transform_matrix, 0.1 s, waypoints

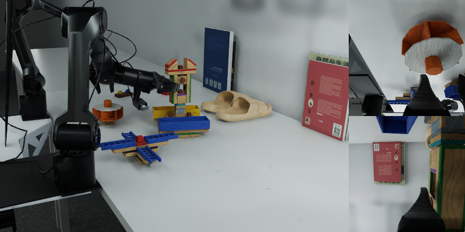R 371 -60 154, 96 -11 -26, 11 99 -1, 47. L 205 127 117, -1 -49 -87, 100 -2 0, 40. Camera -200 -1169 451, 44 84 -30, 89 -46 1
right matrix: -0.256 0.113 0.960 0.371 0.019 0.994 -0.112 -0.060 -0.967 -0.010 -0.256 0.154; gripper: 0.047
left matrix: 0.021 1.000 -0.014 0.205 0.871 -0.025 -0.491 0.127 -0.491 -0.002 -0.871 0.117; gripper: 0.040

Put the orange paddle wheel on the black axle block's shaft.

right matrix: -0.264 0.100 0.959 0.373 0.021 0.995 -0.098 -0.057 -0.964 -0.005 -0.264 0.152; gripper: 0.005
left matrix: 0.019 1.000 -0.013 0.205 0.871 -0.023 -0.491 0.127 -0.491 -0.002 -0.871 0.117
